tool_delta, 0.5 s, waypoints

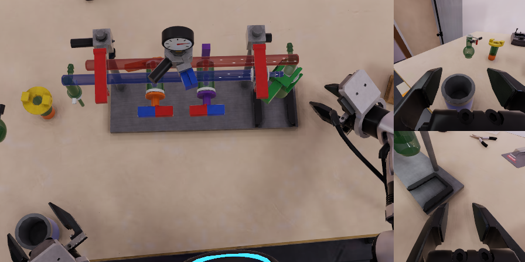R 222 884 322, -62 53 58, 68 0 73, 39. L -255 837 94, -64 14 75, 76 4 64, 73. Camera 927, 0 96 28, 100 0 0

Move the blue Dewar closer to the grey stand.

R500500500500500500501 L481492488514496492499
